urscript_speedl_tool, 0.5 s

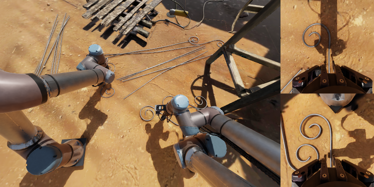R 214 761 144, 0 100 0, -62 0 -78, 24. L -258 765 470, 0 100 0, -88 0 47, 24. Camera 788, 3 92 38, 100 -3 0

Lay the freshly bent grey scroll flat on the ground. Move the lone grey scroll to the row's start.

speedl(in_tool([0.000, 0.003, 0.004, 0.00, 0.00, 0.00]), a=5) # right
rq_move(185) # right
speedl(in_tool([0.003, 0.000, 0.006, 0.00, 0.00, 0.00]), a=5) # left
rq_move(186) # left
